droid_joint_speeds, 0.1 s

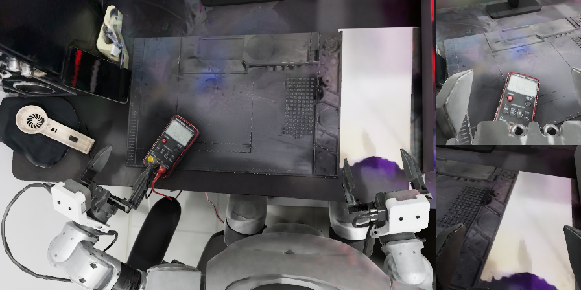R joints 53 -18 14 -46 7 2 2, 180 -139 115, 95 17 -26, 18 -98 2, 84. L joints 20 23 69 -35 -17 49 -84, 173 273 169, 88 -40 -28, -39 -92 9, 84. Camera 151 4 708, 9 20 -98, 2 -98 -20

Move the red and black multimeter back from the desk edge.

[0.00, 0.00, 0.00, 0.00, 0.00, 0.00, 0.00, 0.00, 0.13, 0.58, -0.43, -0.17, 0.26, 0.39, 0.13, 0.00]
